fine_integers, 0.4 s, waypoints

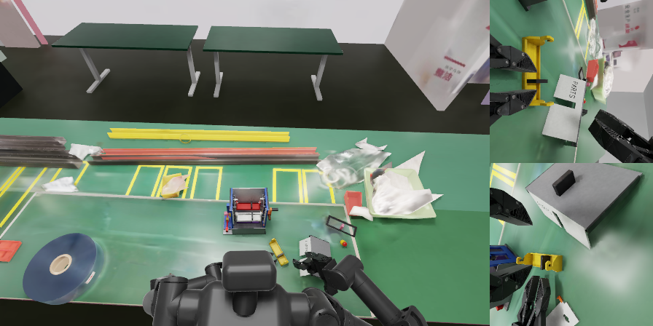R 276 -267 138, 45 24 -86, -48 87 -1, 66. L 305 -146 40, 46 -85 -25, -88 -47 0, 31. Camera -105 0 1324, 64 2 -77, 4 -100 1
27618,-26717,13779,-6592,25346,1649,6611,30485,-14561,3970,17868,-10741,13856,3118

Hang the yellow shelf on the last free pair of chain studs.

27624,-26746,13772,-6579,25354,1642,6626,32565,-18351,2665,17868,-10766,13870,3230
